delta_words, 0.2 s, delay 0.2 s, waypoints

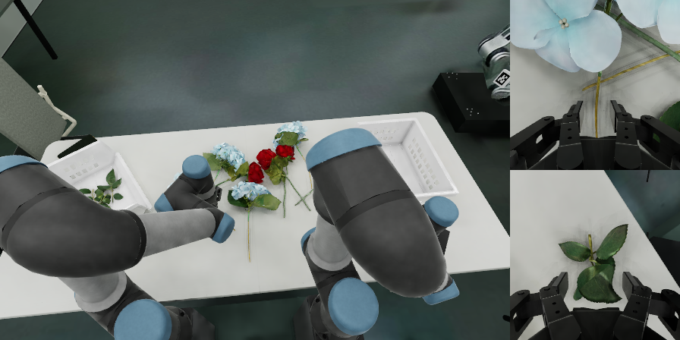R 458 942 320, 0 100 -1, -52 0 -85, 63. L -181 947 470, 0 100 0, 57 0 82, 32. Camera 976, -2 82 57, 100 2 0

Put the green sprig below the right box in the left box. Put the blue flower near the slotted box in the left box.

R right 0 close 40 L right 0 tipaway 0 close 32
